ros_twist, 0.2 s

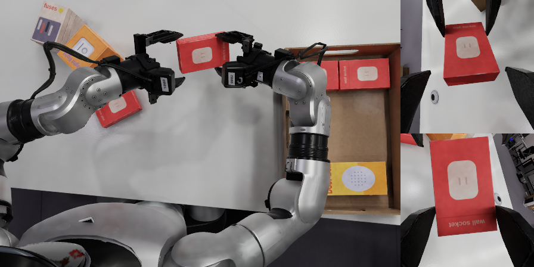R 338 -151 117, 43 78 -45, 78 -8 62, 58. L 322 -81 142, 42 -65 -63, -78 9 -62, 77. Camera 147 -198 740, 7 13 -99, 1 -99 -13

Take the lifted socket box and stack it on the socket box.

right_twist: {linear: {x: 0.000, y: 0.003, z: 0.005}, angular: {x: -0.01, y: 0.00, z: 0.03}}
right_gripper: {position: 0.040}
left_twist: {linear: {x: 0.023, y: -0.032, z: -0.032}, angular: {x: 0.01, y: -0.02, z: 0.02}}
left_gripper: {position: 0.078}
